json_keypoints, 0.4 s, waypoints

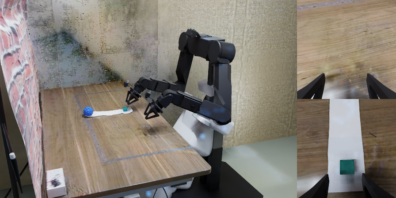R 457 -174 67, 65 -3 -76, -6 -100 -1, 46. L 447 163 102, 72 -18 -67, -24 -97 0, 59. Camera 997 1682 791, -33 -88 -34, -94 35 0
{"right": {"points": [378.9, -170.9, 158.1, 458.8, -141.2, 67.4, 455.1, -207.0, 66.6]}, "left": {"points": [360.8, 184.4, 182.6, 438.1, 124.6, 102.4, 456.8, 201.8, 102.3]}}

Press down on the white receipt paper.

{"right": {"points": [356.2, -191.9, 207.2, 439.6, -163.5, 119.2, 435.4, -230.1, 119.0]}, "left": {"points": [360.7, 184.2, 182.5, 437.8, 123.8, 102.3, 456.9, 202.1, 102.3]}}
